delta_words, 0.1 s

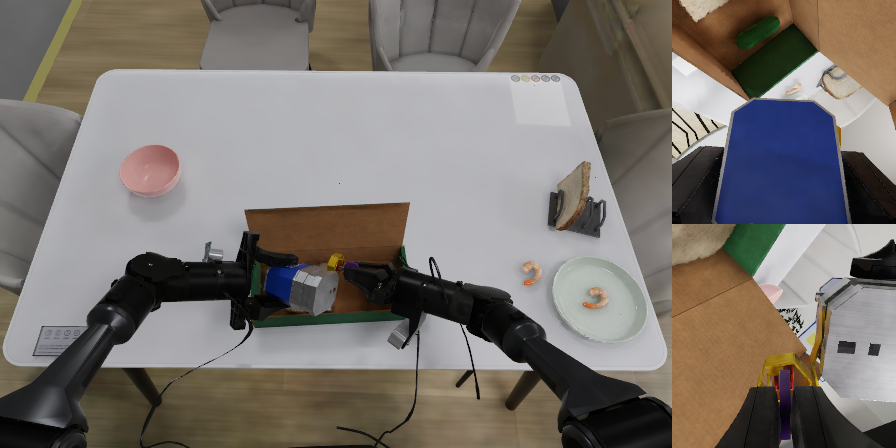R 37 712 310, -87 28 41, -47 -69 -55, 4. L -77 709 294, 83 51 23, 17 -62 77, 53. Camera 896, 1 87 49, 100 -1 0

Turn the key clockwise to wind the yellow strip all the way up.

R left 1 down 5 near 4 tipnear 17 cw 4 tipleft 8 close 4 L right 0 close 10
